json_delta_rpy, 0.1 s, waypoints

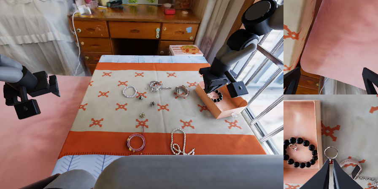R 413 -199 91, 1 -1 -100, -24 97 -1, 5. L 361 400 106, 23 10 -97, -43 90 -1, 89. Base. Camera 65 61 438, 69 -1 -73, -1 -100 0

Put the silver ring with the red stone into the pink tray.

{"right": {"position": {"x": -5.3, "y": -38.8, "z": -0.4}, "rotation": {"roll": 0.0, "pitch": 0.2, "yaw": 2.7}, "grip": 0.00}, "left": {"position": {"x": -0.5, "y": -0.1, "z": 0.2}, "rotation": {"roll": -0.2, "pitch": -0.2, "yaw": 0.1}}, "base": {"forward": -0.3, "left": 0.2, "turn_left": 0.0}}
